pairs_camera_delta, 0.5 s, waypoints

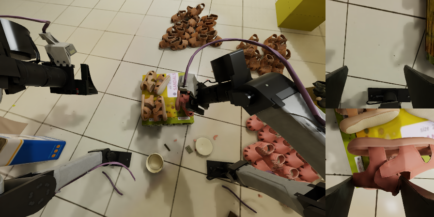R 117 -28 441, -61 7 79, 19 -96 23, 67. L -317 -75 406, 5 -17 98, 100 7 -4, 87. Camera 612, -4 -34 -94

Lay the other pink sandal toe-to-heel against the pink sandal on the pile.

R: position x=-36 y=+35 z=+57 rotation rx=+8.4 ry=-5.8 rz=-19.9 grip=-6 | L: position x=+1 y=-1 z=+3 rotation rx=-0.1 ry=+0.6 rz=+0.4 grip=+1
